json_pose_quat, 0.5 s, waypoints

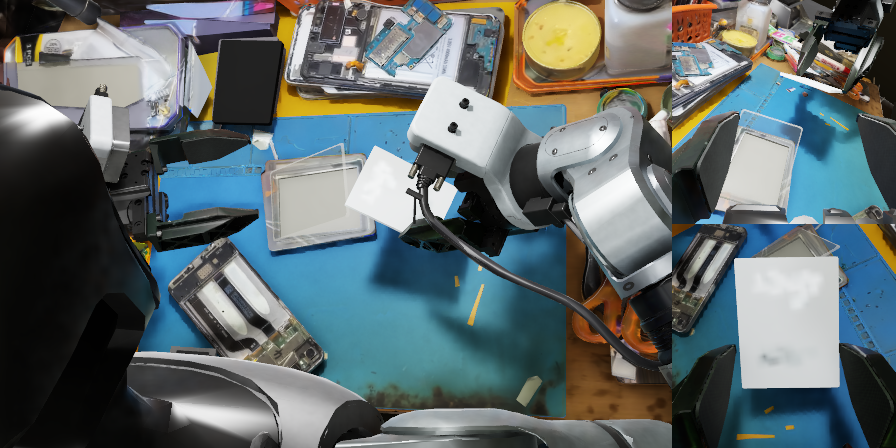R 212 -71 74, 3 78 -62, 92 -26 -29, 56. L 214 68 109, 28 -94 -19, -89 -33 30, 68. Camera 5 -201 729, 26 28 -92, 13 -96 -26
{"right": {"position": [0.212, -0.071, 0.074], "rotation": [0.355, -0.752, -0.495, -0.251], "gripper": 0.056}, "left": {"position": [0.214, 0.068, 0.109], "rotation": [0.453, 0.683, -0.359, 0.445], "gripper": 0.068}}

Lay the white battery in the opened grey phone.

{"right": {"position": [0.210, -0.051, 0.103], "rotation": [0.520, -0.717, -0.347, -0.309], "gripper": 0.044}, "left": {"position": [0.214, 0.058, 0.129], "rotation": [0.562, 0.660, -0.250, 0.431]}}
